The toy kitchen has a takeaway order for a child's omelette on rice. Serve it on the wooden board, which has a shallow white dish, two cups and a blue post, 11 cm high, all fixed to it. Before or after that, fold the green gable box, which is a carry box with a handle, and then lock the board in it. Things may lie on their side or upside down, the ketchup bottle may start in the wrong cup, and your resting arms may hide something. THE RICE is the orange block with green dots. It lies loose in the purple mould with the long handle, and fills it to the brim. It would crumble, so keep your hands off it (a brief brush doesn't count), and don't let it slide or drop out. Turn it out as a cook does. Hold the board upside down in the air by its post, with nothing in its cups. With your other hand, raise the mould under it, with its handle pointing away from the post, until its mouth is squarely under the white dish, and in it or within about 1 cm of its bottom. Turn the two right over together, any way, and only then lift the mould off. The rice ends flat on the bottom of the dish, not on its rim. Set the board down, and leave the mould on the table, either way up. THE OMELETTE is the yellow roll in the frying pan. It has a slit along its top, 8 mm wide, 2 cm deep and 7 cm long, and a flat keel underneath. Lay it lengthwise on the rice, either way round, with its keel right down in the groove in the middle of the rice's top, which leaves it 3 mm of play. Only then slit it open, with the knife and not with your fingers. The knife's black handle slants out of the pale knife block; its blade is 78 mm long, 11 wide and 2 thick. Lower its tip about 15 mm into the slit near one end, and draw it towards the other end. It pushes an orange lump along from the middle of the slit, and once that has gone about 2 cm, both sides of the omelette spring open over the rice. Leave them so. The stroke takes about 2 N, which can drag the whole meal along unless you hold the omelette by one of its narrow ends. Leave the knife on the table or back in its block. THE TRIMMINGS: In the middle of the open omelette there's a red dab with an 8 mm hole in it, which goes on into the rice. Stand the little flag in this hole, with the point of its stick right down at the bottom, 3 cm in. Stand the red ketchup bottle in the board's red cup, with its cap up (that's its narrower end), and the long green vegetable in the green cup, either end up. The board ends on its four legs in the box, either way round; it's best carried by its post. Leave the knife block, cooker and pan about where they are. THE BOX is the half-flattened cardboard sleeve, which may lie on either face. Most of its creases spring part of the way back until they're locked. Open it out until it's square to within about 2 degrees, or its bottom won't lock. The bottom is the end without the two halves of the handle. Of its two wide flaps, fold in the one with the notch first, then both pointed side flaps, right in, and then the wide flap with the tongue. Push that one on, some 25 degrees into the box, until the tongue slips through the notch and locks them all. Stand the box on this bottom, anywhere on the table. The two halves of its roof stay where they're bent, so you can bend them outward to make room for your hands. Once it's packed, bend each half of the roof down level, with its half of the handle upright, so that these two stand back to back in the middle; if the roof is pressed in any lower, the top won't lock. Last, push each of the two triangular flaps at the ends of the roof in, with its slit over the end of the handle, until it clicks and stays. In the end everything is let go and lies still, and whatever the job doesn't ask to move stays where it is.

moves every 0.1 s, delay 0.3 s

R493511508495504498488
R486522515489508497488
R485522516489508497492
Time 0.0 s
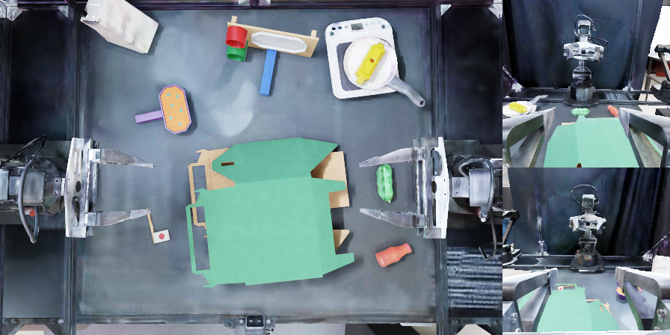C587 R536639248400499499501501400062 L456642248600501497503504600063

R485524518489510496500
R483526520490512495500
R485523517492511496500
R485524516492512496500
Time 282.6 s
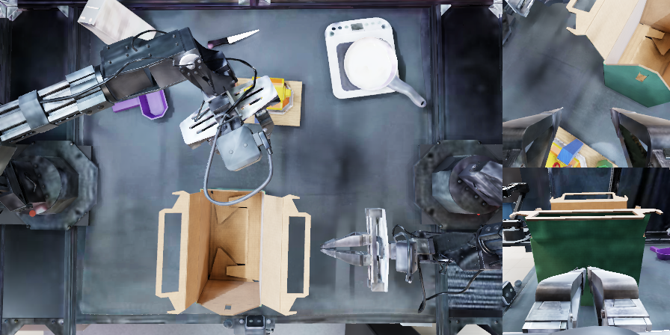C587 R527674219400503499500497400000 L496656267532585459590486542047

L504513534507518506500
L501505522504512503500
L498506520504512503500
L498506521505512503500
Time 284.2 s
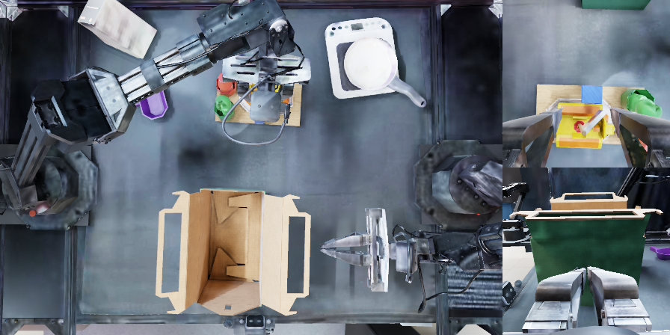C587 R527674219400503499500497400000 L501681291497595468600501496047

L498484493500501497500
L498484493499501497500
L498483493499501497500
L498481493499501497500
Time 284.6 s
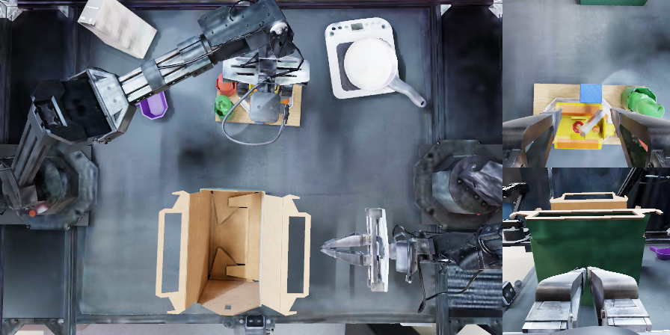C587 R527674219400503500500497400000 L500683291497595469600502496047

L498484495
L499490496
L499495498
hold
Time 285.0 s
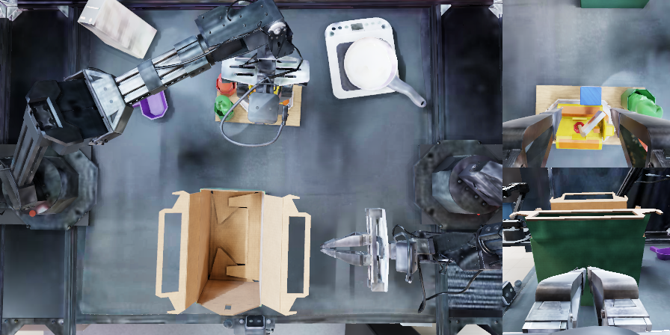C587 R527674219400503500500497400000 L500681290498595468600500495047

hold
hold
hold
L500509496
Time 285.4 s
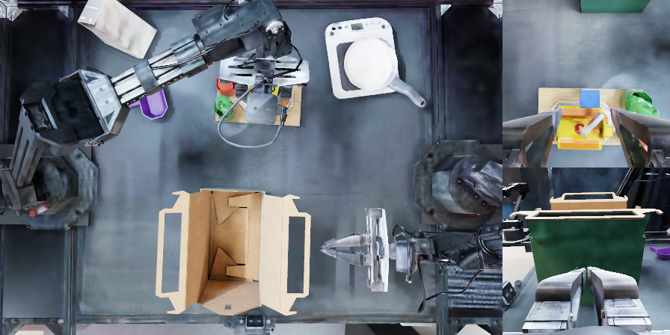C587 R527674219400503500500497400000 L500679289499595468600499495047

L499520492
L501516493
L501512494
L501509496
L501508498
L501506499
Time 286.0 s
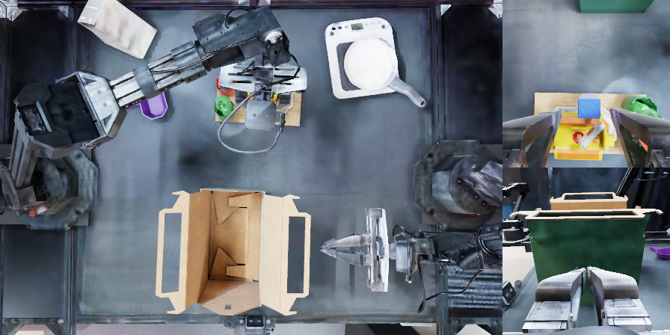C587 R527674219400503500500497400000 L500684287499595467600500495047

L500504500
L500503500
L500502500500501500460
L501501500500501500460
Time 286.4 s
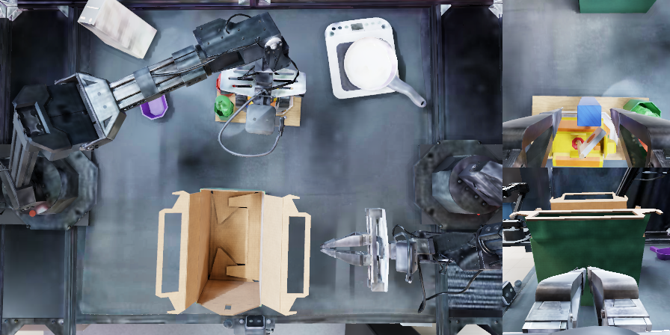C587 R527674219400503500500497400000 L500686286499595467600500495047

L501501501500500500466
L501501501500500500479
L502501501501500499479
L501501501500500500479
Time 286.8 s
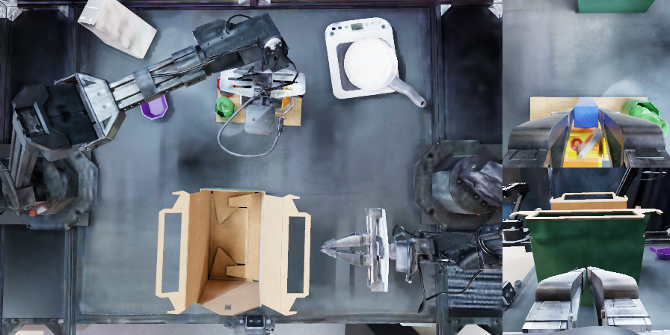C587 R527674219400503500500497400000 L499686286499594467600500494022

L501487500
L500473501
L500478500
L500489500
L501496501
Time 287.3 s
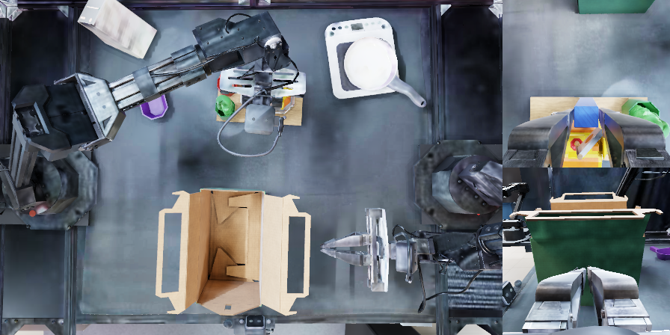C587 R527674219400503500500497400000 L500682286499595468600499493022

L501498500
hold
hold
hold
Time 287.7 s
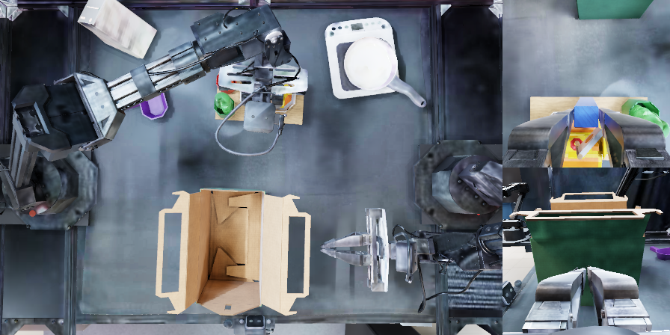C587 R527674219400503500500497400000 L500679286499595467600499493022

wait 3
L501482494500492500490
L502463487500484500490
L501446483500481499490
L499435479500481497490
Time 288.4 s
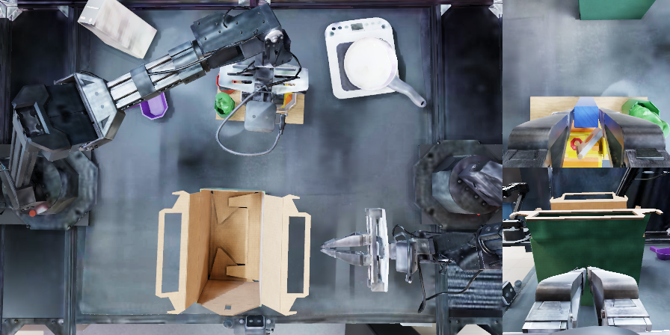C587 R527674219400503500500497400000 L500679286499595467600499496022

L495431478500481496490
L493432480501481496490
L490435479501481497490
L488438478501480497490
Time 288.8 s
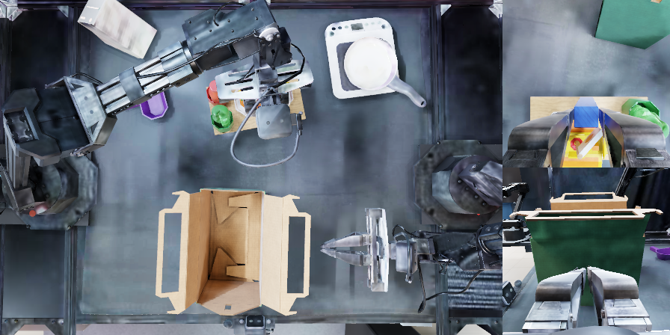C587 R527674219400503500500497400000 L500663280506594467597502524022

L486441476501480497490
L485443475500480497490
L485447475501481497490
L485450474501481497490
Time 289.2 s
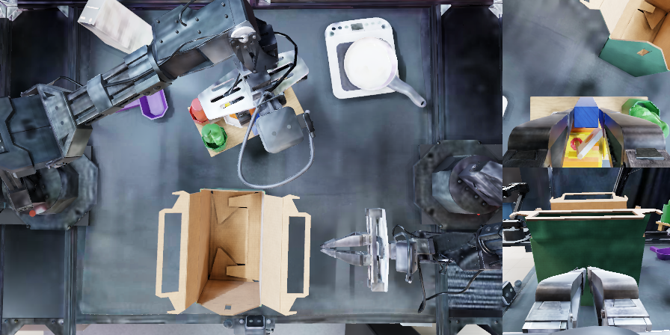C587 R527674219400503500500497400000 L497644273514594470587503549022

L486455472501480497490
L487459469501480497490
L489466467501480497490
L490470466501480498490
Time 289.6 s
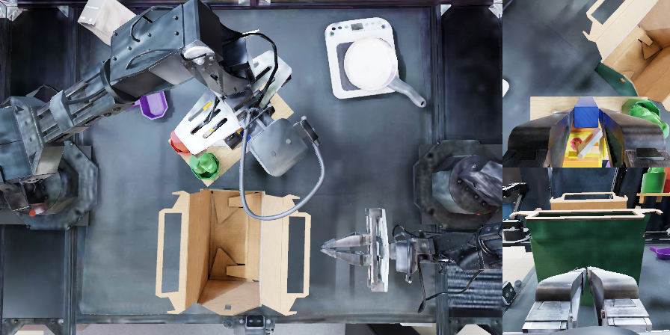C587 R527674219400503500500497400000 L494631266520594474574503567022

L494477463501480497490
L497483461501480498490
L498488474501487497490
L501495474501488498490
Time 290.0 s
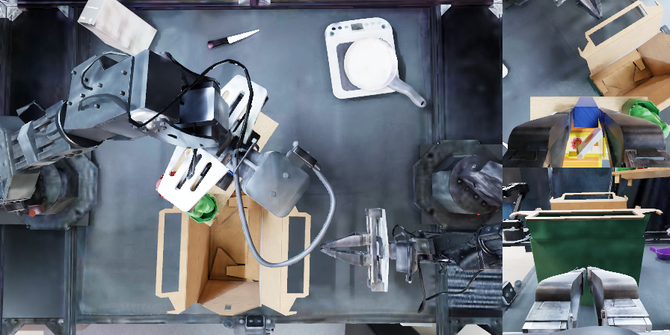C587 R527674219400503500500497400000 L491621254526595481553502585022

L504497472500485498490
L504500475500487499490
L507506468501489499490
L510510469501488499490
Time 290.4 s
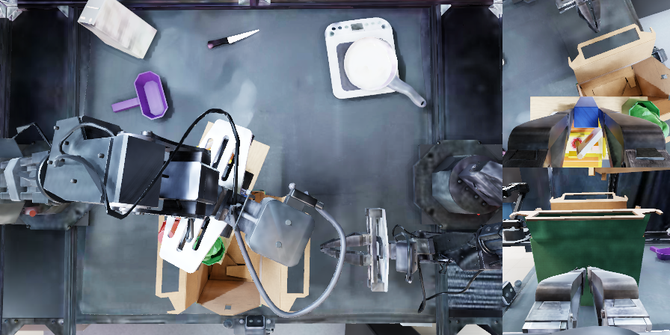C587 R527674219400503500500497400000 L492618242531594488533502595022

L512514469501488499490
L510513479501492500490
L511515483501494501490
L512515488502493501490
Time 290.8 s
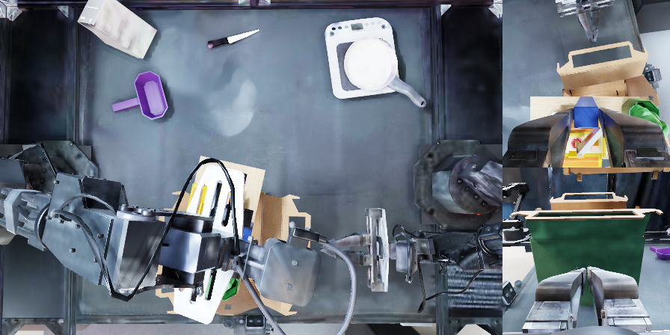C587 R527674219400503500500497400000 L493618231533594491521502598022

L512514489502494500490
L510510487501496499490
L509508489501497499490
L508508493501497500490
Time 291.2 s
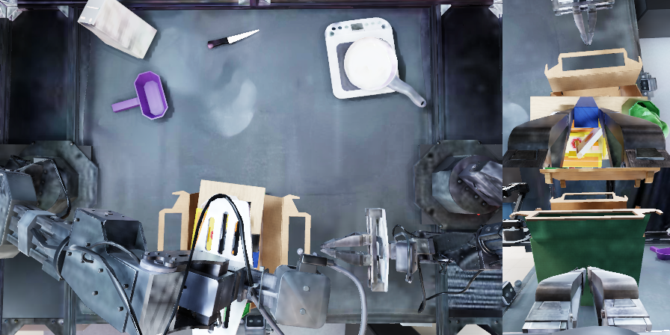C587 R527674219400503500500497400000 L496623224532594494512502599022

L508506494501497499490
L507505495501497499490
L506505494501497499490
L507504495501497499490
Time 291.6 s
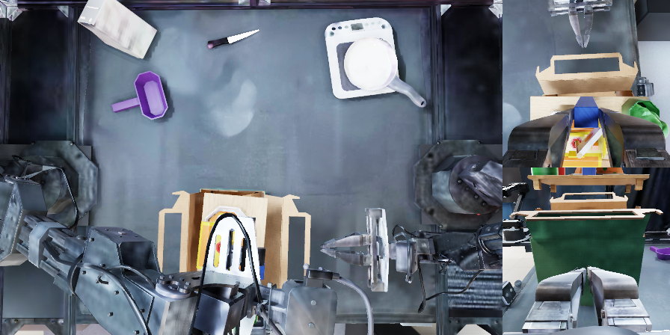C587 R527674219400503500500497400000 L497625221532594495508503600022

L506503497
L505502499
L504502501
L503502501
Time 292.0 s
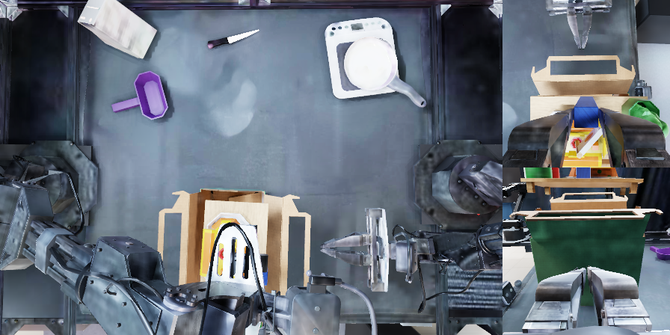C587 R527674219400503500500497400000 L498626219532594495506503600022

L503501501
L503502501
L502502501
L502501500
